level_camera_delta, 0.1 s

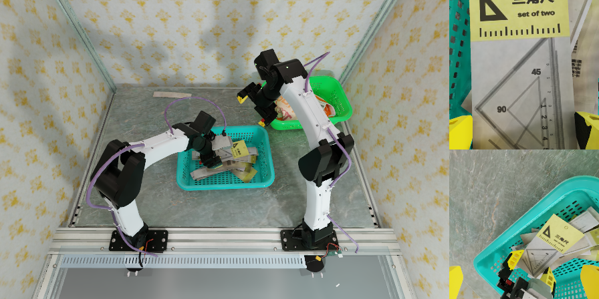R 101 628 518, -30 93 21, 67 37 -64, 93. L -32 792 432, 42 89 18, 28 5 -96, 74. Camera 855, 0 87 50, 100 0 0

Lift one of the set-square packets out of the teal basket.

R500500500500500500500 L501478498504500502494
